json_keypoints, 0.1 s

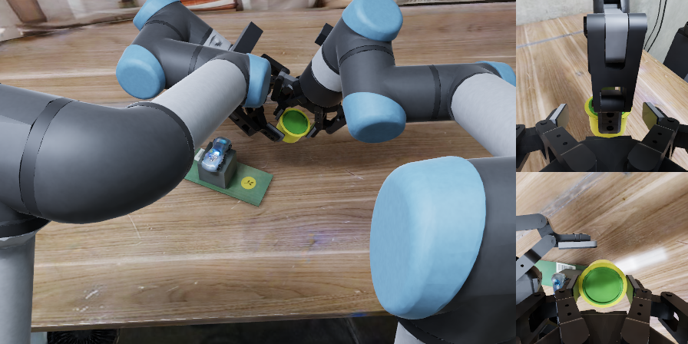R 585 -45 149, 16 31 -94, -43 -84 -34, 52. L 595 -33 148, -37 -75 -55, -89 45 0, 85. Camera -104 66 1009, 56 -4 -82, -7 -100 0
{"right": {"points": [566.6, -82.1, 262.0, 600.7, -15.1, 161.8, 569.8, -75.6, 136.9]}, "left": {"points": [639.6, 56.5, 213.5, 547.9, -10.0, 147.9, 641.6, -57.0, 148.3]}}

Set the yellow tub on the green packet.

{"right": {"points": [566.7, -81.8, 262.1, 592.3, -31.4, 155.0, 578.3, -58.8, 143.8]}, "left": {"points": [635.9, 53.0, 208.3, 543.8, -13.4, 143.1, 637.6, -60.6, 143.1]}}
